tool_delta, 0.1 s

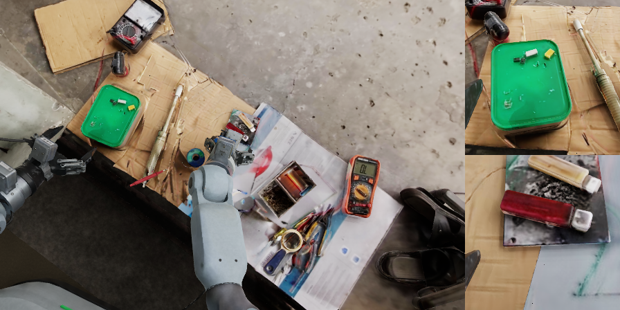R 4 1165 262, 19 83 53, 94 1 -35, 101. L -380 966 231, 42 58 70, 86 0 -52, 101. Camera 1198, 0 98 19, 100 0 0

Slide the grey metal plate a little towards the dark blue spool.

R508508502498500500501
